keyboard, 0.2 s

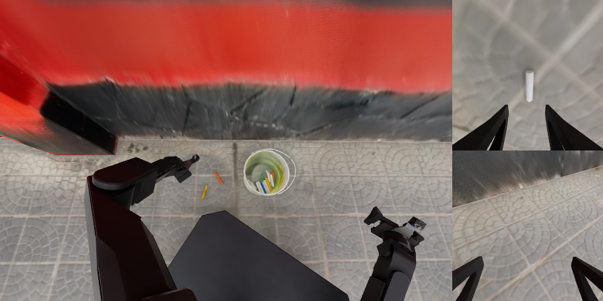R 618 694 -30, 54 53 65, 81 -15 -56, 99. L -197 898 168, -1 100 0, 62 0 -79, 43. Base. Camera 950, 2 95 31, 100 -2 0

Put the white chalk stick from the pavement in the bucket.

L> a5 f4 w5 j1
